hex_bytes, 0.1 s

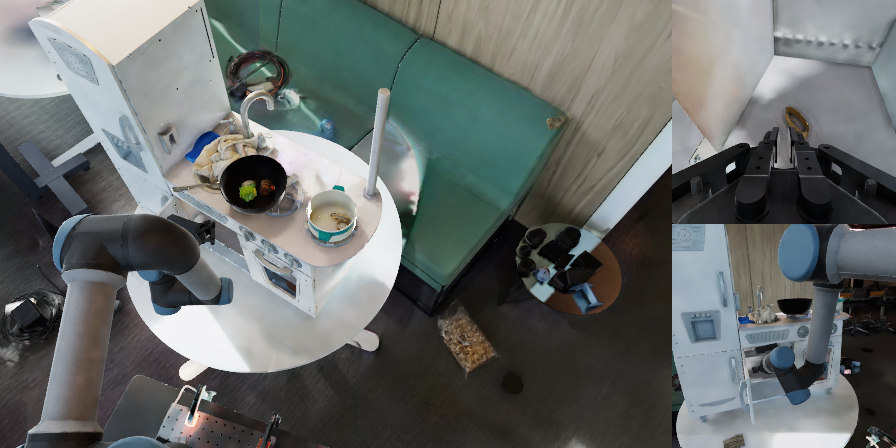R -392 1300 792, 30 55 78, 93 -1 -36, 11. Camera 1535, 0 85 52, 100 0 0

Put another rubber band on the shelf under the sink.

800800800800800800DE5
